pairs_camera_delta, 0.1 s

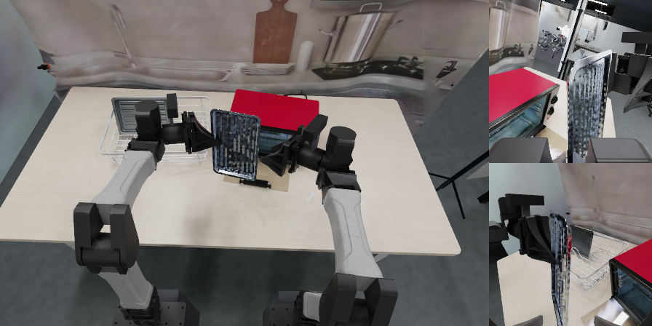R 70 -21 749, -84 -36 41, 55 -52 65, 60. L -83 -60 792, 97 -12 19, 22 61 -76, 7. Camera 892, 3 -57 -82

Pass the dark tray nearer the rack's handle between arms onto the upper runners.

R: position x=-8 y=-2 z=+3 rotation rx=-0.1 ry=+1.4 rz=+1.5 grip=-1 | L: grip=-7
